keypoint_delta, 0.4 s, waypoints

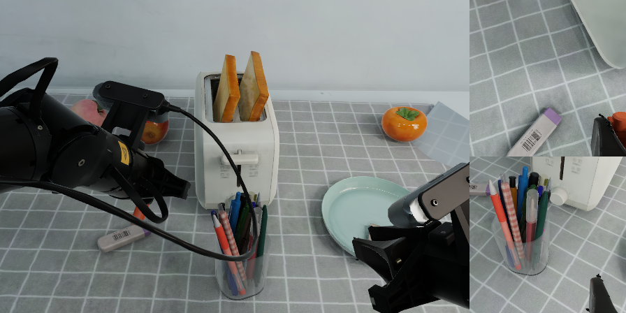R 156 344 246, -44 59 67, 83 0 55, 20. L -103 374 359, 15 81 57, 95 4 -31, 14. Camera 525, 2 67 74, 100 -3 0

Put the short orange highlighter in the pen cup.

R500500500504500502496501497 L528473463557447525571450533
